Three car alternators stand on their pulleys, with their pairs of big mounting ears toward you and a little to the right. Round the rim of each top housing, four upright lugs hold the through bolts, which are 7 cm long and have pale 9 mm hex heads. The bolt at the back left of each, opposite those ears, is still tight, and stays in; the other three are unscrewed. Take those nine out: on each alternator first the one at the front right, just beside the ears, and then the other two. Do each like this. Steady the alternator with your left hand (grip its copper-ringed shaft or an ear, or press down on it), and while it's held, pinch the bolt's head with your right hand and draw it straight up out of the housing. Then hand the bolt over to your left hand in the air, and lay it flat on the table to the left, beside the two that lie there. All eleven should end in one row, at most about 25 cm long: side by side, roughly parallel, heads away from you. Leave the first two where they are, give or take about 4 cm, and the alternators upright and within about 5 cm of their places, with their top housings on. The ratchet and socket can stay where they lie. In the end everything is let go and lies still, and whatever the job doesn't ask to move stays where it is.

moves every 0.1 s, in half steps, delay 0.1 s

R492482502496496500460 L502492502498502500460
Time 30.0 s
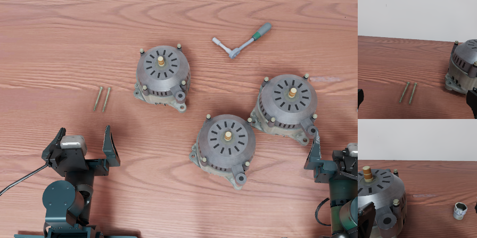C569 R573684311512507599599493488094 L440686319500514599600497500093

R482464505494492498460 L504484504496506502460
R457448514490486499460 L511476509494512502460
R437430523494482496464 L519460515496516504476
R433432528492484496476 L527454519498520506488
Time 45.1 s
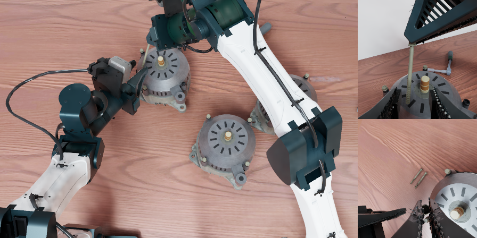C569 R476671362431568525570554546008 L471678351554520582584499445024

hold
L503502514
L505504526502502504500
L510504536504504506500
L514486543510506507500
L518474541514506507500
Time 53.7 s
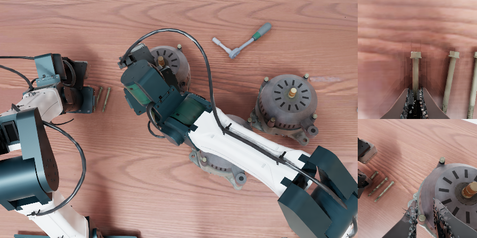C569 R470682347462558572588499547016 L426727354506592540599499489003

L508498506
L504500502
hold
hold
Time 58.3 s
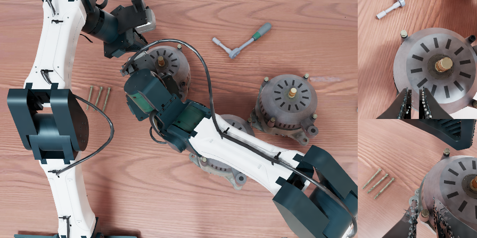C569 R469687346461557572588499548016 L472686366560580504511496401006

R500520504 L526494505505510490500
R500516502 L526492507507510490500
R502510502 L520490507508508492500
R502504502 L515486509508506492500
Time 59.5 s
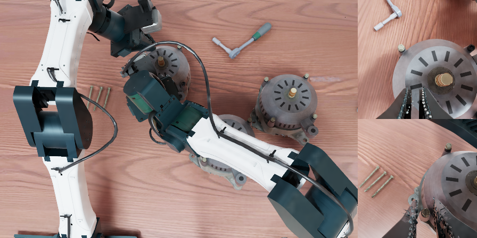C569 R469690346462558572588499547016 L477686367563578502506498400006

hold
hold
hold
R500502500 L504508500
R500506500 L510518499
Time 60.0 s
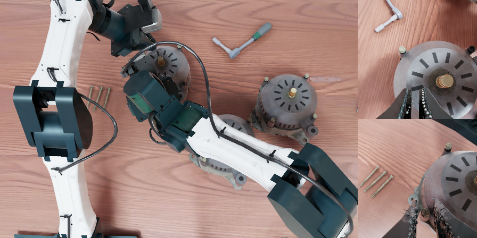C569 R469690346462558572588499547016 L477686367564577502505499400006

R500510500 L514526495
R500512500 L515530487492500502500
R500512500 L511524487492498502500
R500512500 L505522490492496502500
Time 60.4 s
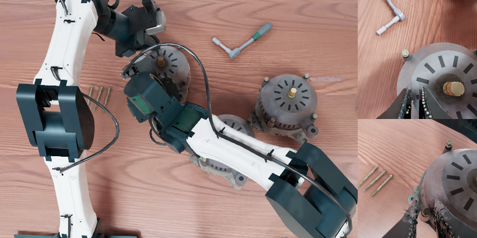C569 R469691346462558572588499547016 L479688369564577504504502400006

R500512500 L501524488492496502500
R502510500 L499520488492496502500
R502510500 L499518488492496502500
R500510500 L499518490494496502500
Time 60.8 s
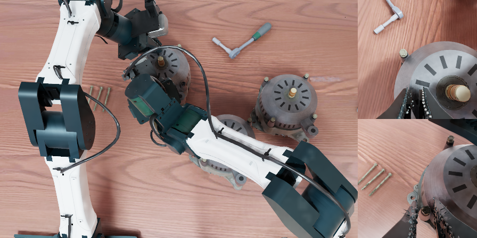C569 R469693346462558572588499547016 L480691368564577503503501400006

R500506500 L499514490494496502500
R500504500 L499510488492496502500
L497508486492496502500
L497508486492496502500
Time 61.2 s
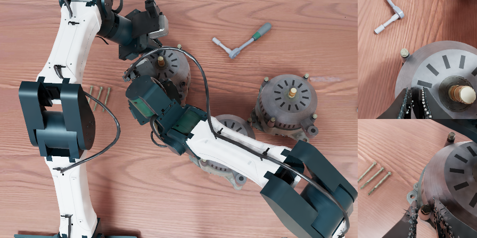C569 R469695346462558572588499547016 L480692369565576504504502400006

L497508486492496502500
L497508486492496502500
L497508488494496504500
L495508488494496504500
L495508490494498504500
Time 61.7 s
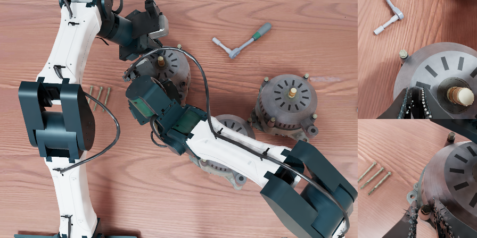C569 R469695346462558572588499547016 L480692368565576504504501400006

L496508492496498506500
L496508494496498506500
L494524492492500506500
L492538492490500507500
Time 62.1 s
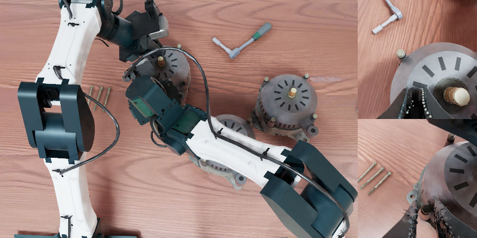C569 R469695346462558572588499547016 L480692368565576503505500400006

L494548494488500507500
L492556492486500507500
L492562492484500509500
L491568490482500509500
L489574491482500509500
L489580491480500509500
L489586489478500509500
L489590489479500511500
R500500500500500500490 L489590489479500511500
R500498502500500500490 L489588487477500511500
L489588487477500511500
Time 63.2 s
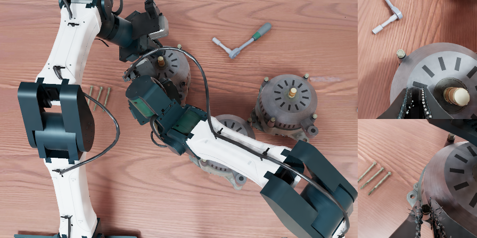C569 R469695346462558572588499547009 L480692368565576503505500400006

L489588489479500511500
L489588489479500511500
L489588489479500511500
L489588489479500511500
L489588489479500511500
L489588487477500511500
L489588487477500511500
L489588489479500511500
L489588489479500511500
L489588489479500511500
L489588489479500511500
R498494500 L489588489479500511500
R498488500 L489588487479500511500
R498478502 L489588487477500511500
R496468502502500504500 L489588487477500511500
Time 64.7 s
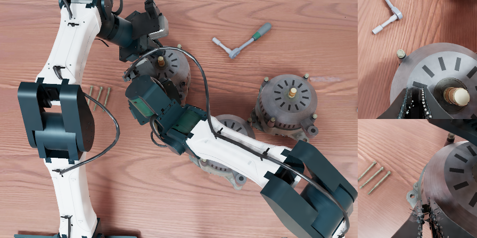C569 R469694346463559572588498547008 L480692368565575503505500400006

R494456502504500506500 L489588489479500511500
R496446502504500506500 L489588489479500511500
R496434504504500506500 L489588489479500511500
R496422504506500508500 L489588489479500511500
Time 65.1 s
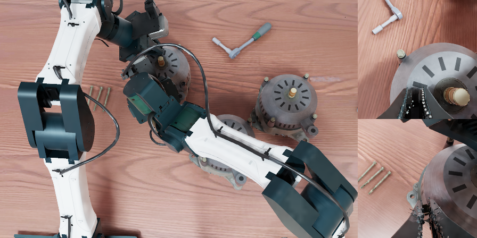C569 R469693346463560571588498547008 L480692368566575503505500400006

R496414502507500510500 L489588489479500511500
R496406502507500510500 L489588487479500511500
R496398500509500512500 L487588487477500511500
R496394500511500511500 L487588487477500511500
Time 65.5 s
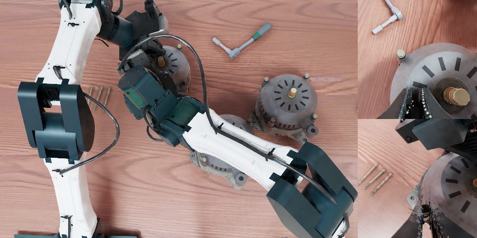C569 R469688347465562570588497547008 L480692368566575503505500400006

R498392500511500513500 L489588489479500511500
R500388500511500513500 L489588489479500511500
R500404498509500512500 L492560492486500507500
R502422496509500512500 L496530496492500504500
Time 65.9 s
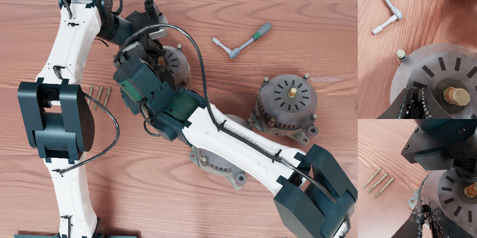C569 R468681347465562570588496547008 L480692368566575503505500400006

R504440496507500510500 L500502498498500502500
R508444494503498512500 L494486502504498498500
R510444493499498514500 L490472507510496493500
R512442493491494523500 L472452500515486485500
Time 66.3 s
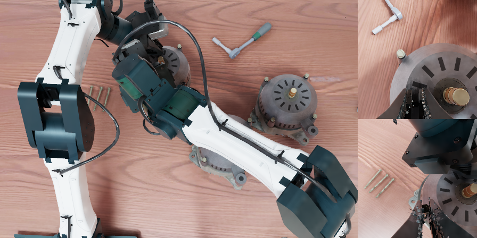C569 R469680347465563570588496547008 L480692368566575503505500400006

R518440495484490529500 L456432494523476477500
R522440503478486541500 L445422483522466467518
R521440511477484549500 L441416479524462461518
R519444521477488553500 L450422469518462455509
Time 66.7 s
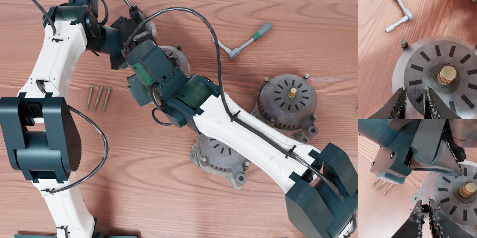C569 R471679349456566561586512549008 L474689366569569520518510402019

R516450529479492553500 L458434462511466453500
R504460508482490541500 L474448471504478464500
R494468504482492537500 L481454475502480464500
R491472511482496537500 L483456481506482464500
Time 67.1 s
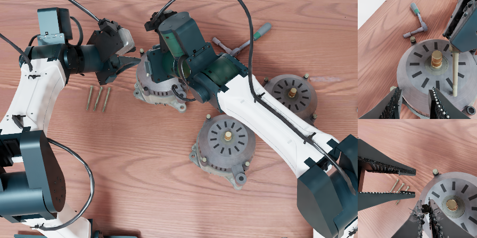C569 R476675356444561556582533546008 L467684361574557536536512408023

R489474517482500535500 L479456477504480464500
R495482514485500525500 L485458485500488472500
R493484512487502523500 L493460486498492472500
R491478513491502521500 L496462492502494472500
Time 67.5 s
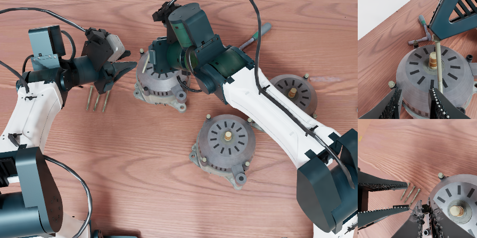C569 R476674359437558552578548541008 L465683358576546545547509412023

R491474517491502521500 L495464488502492472500
R495476518491504519500 L495464488503492474500
R495478514493502518500 L495464488501494476500
R495480512493502516500 L500466492501496476500
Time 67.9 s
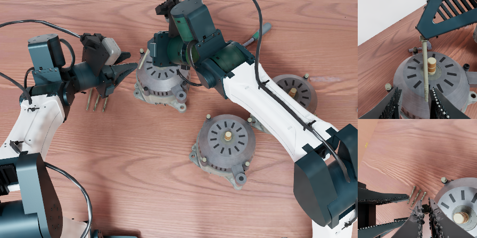C569 R476673361434556551575557535008 L466682356578537550553503415023

R495480514493502516500 L504466496501498474500
R495480510495502512500 L502470496499500480500
R496480504499500510500 L500472496499502486500
R496478500500498508500 L498470498504502492500
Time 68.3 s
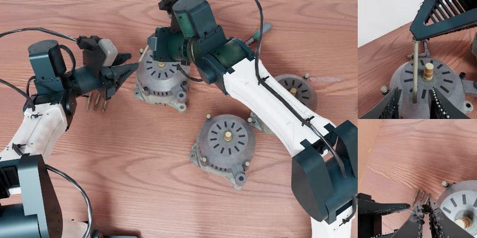C569 R476673363433555550573561530008 L467681356580531552555496417023

R496480500502498506500 L498470498508504494500
R496480500502496506500 L498470498508504496500
R496480500502496506500 L498468500510504495500
R498482500502498506500 L496472500510504497500
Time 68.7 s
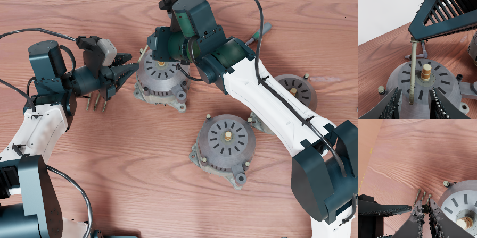C569 R476673363433554550572562530008 L467681356580531551555494417023

R498486500 L494480502508502498500
R500490498 L496486504
R500492498 L498490504
R500494500 L498494504
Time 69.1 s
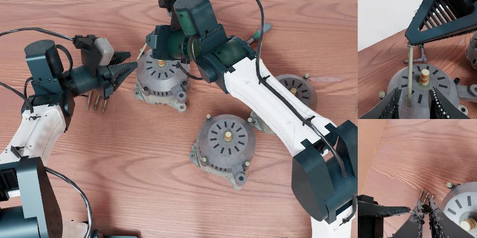C569 R475672363431553550571564531008 L467679355582527551554496416023

R500494500 L498494504
R502494500 L498494504
R502494500 L498494504
R502494500 L498494504
R502494500 L498496504
R502494500
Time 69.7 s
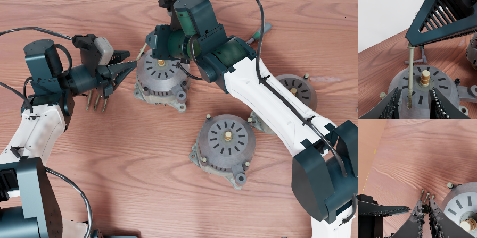C569 R475672363431553550571564531008 L466678356582527551554496416023

R500494498
R500494498
R500494498
R500496498
R500494498
R500496498
R500496498
R500496498
R500496498 L507504510
L513508517
L521516523498500502500
L527530525492500502500
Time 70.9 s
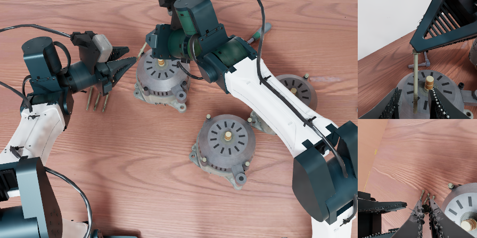C569 R475671363431552550570564531008 L466676357581525553554500416023

L531536518490502503500
L529532514492500502500
L521528511492500502500
L518526507492500500500
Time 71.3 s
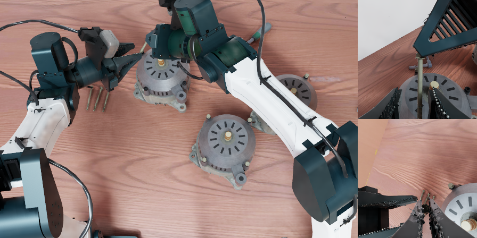C569 R475671363431552550570564531008 L469677360581526552554500416023

L514526505492500500500
L512524501492500500500
L512526501492500500500
L512524501492500500500
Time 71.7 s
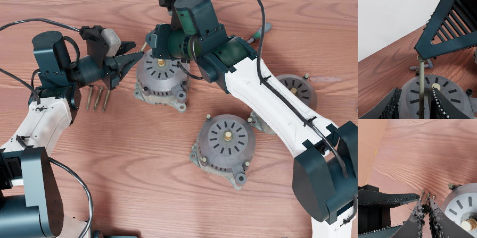C569 R475671363431552550570564531008 L470677361581526552554500416023

L512526499492500500500
L510522499492500500500
L506516498496500500477
L502510498496500500477
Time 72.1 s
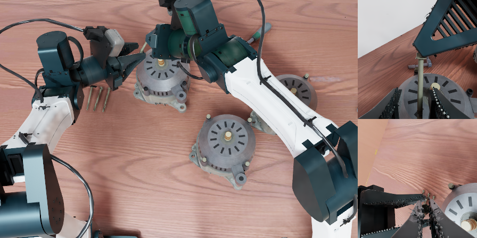C569 R475671363431552550570564531008 L471679361581527552554499416023

L500508498498500500494
R500504498 L496510500
R500504498 L496508500
R500504498 L496508500
R500504498500498498508 L496508500
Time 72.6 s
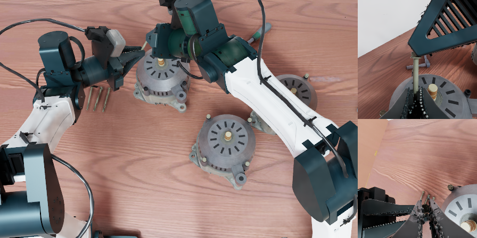C569 R475670364431552551571564531008 L472679361582527551553498415003

R500504498500498498508 L496508500
R500504498500498500506 L498506498
L502498494
L502496494
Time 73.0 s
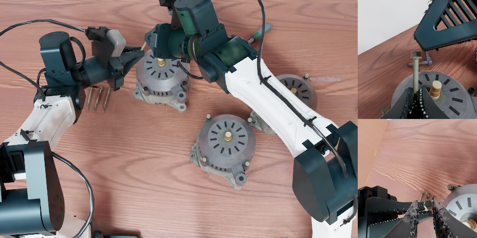C569 R475671364431552551571564531015 L471681361581528552555498416003

L502494494
R504500500500498498500 L477494483496498502498
R510494499502496496500 L450494473492494504498
R516492501506492494500 L426490474491484513498
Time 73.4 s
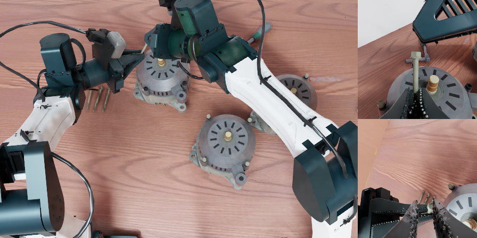C569 R475671363431553550571563531015 L470683360580532551556492417003

R521482509512488493500 L415482481495480518498
R519478509514488495500 L438480493501484518498
R517474513520482491500 L434480508501480522498
R517472513523474487500 L431482514495476526498
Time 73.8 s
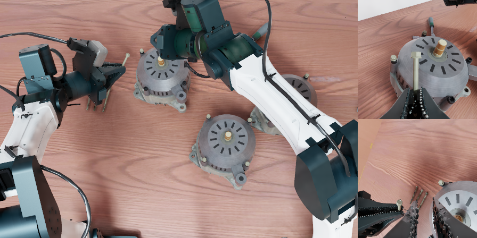C569 R479673363431555547572560536015 L459687354573543553564483425003

R519472519529466482500 L421486518492470530498
R519480525535462480500 L417488523490468533498
R515502527535458478500 L419496522488466533498
R511524527533456474500 L419502522486466533498
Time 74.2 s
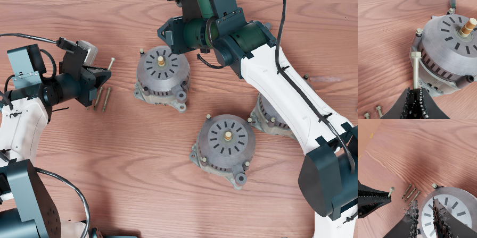C569 R483667365429555544570548553015 L449690354559559555576481438003

R510540530531456472500 L421512520482464531498
R510540530531456474500 L419522520478462531498
R510538530533456474500 L419538518474458529498
R510538530535456474500 L419548516471458528498
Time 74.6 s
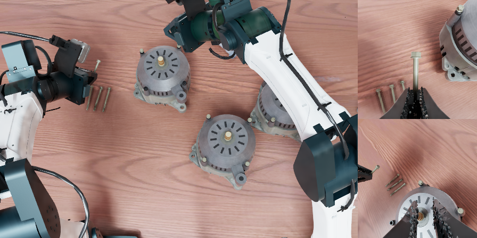C569 R486670368428559537562530572015 L439695354540573555587487453003

R508540528531458478500 L425556514473460525498
R507544526527462481500 L431560514475462525498
R505542524521470485500 L445550513481468521498
R503540520517476487500 L453552515487474519498
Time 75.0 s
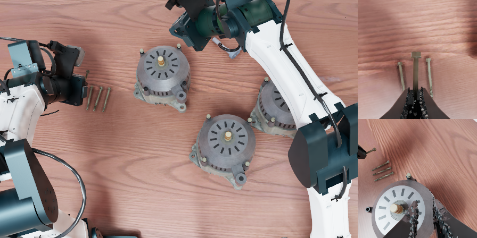C569 R488673370428562532550514585015 L431705354524585547595490469003

R501538516512482491500 L461552518493478516498
R501536516508486492500 L469556512493482512498
R501538516504488494500 L478558501489484511498
R501534516502492496500 L488546499490488507498
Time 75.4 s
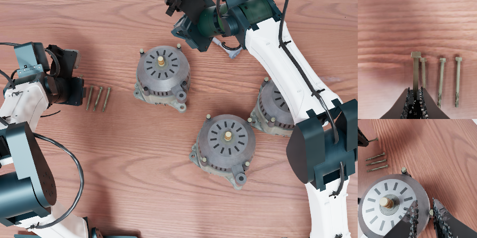C569 R489676371429563530541504591015 L424716356511589543598497482003

R501534514502494498500 L492538500494492506498
R501532512 L496532502498496504498
R501534512 L500532502
R500538508494498498500 L502530500
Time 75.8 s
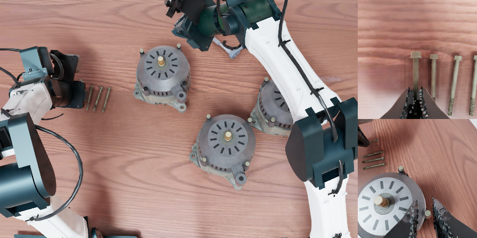C569 R489677372428563530539500592015 L422721355507591541599499486003

R500540508494498496500 L502526500496498502498
R500540508494498496500 L502524502
R500542508494498496500 L502522504
R500544508494498498500 L502522504
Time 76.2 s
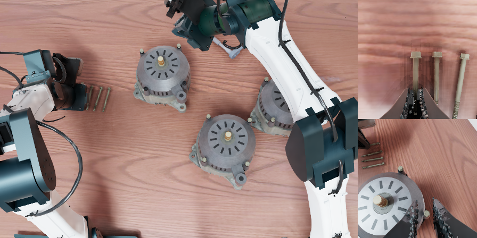C569 R489677372428563530538498593015 L422725355507591540599499486003

R500544508492498498500 L502518502
R500544508492500498500 L502512500
R502544508492500498500 L502508502
R500544508492500498500 L502506504
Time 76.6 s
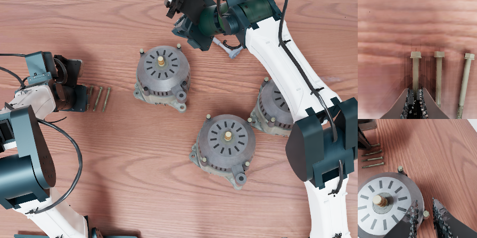C569 R489677372428563530537498593015 L422727355507591540599499486003

R502544508490500499500 L502506504
R502540506492500498500 L502506504
R500526504 L502506502
R500506500
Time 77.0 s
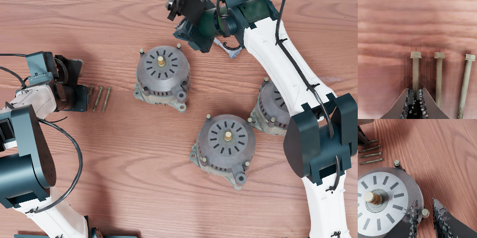C569 R490681373429564529537500593015 L422727355506591540599499486003

hold
hold
hold
L500500500500500500514
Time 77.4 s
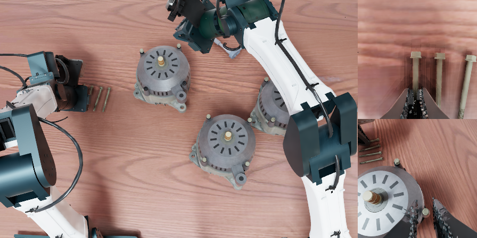C569 R490682373429564528537501593015 L422728355506592540599499487003

L500500500500500500513
L500500500500500500509
hold
hold
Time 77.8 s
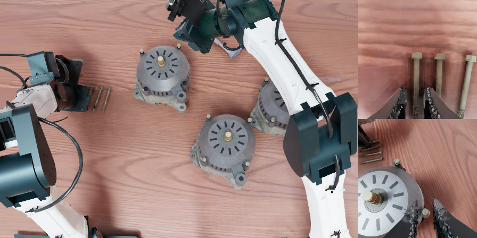C569 R490682373429564528537501593015 L422728355506592540599499487015

hold
L500482500
L500466500
L500436502
L499402510
L495376524514500503500
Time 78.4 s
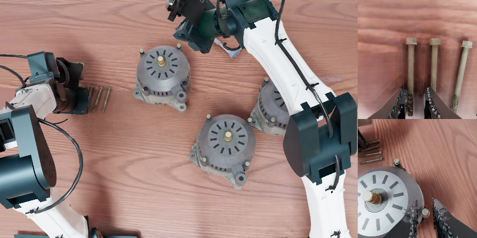C569 R490682373429564528537501593015 L423727352507594534599497487015

L492392534518500505500
L502396528518502503500
L513400517516504499500
L521384517518506499500
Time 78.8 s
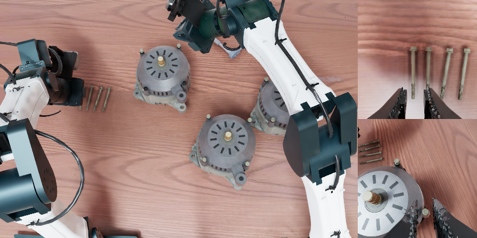C569 R490682373429564528537501593015 L423716353507593536599498487015

L517390523522506499500
L531394520526508497515
L545400512526512493515
L558394507526514491508
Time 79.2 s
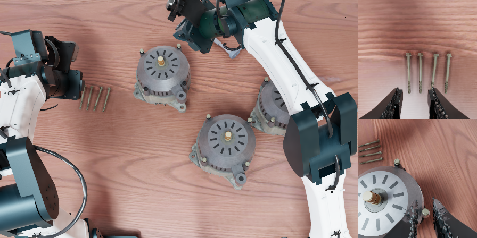C569 R490682373429564528537501593015 L426703354507591542599499484025

L548408505524512491500
L554414501526514491500
L564418497527516489500
L578416490531518486500
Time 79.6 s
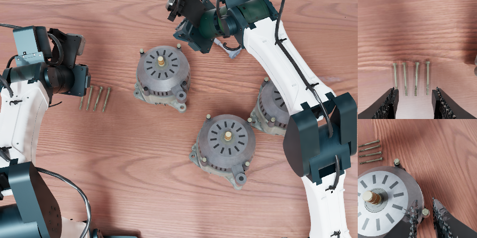C569 R490682373429564528537501593015 L434693354513586550597499477029

L563436487523516489500
R498502500 L565450480521516487500
R500506500 L573458478523516487500
R500508500 L587454471527520485500
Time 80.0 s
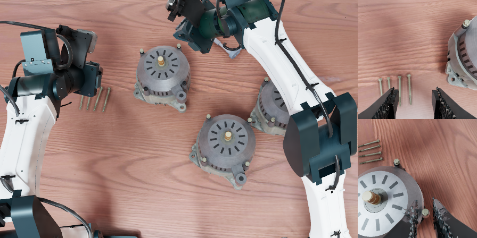C569 R490682373429564528537501593015 L444685353521578559595498469029

R500506500 L563458477521514487500
R500510502 L563466481519514487500
R498516502 L573476484521516489500
R500522502 L589478479523520487500
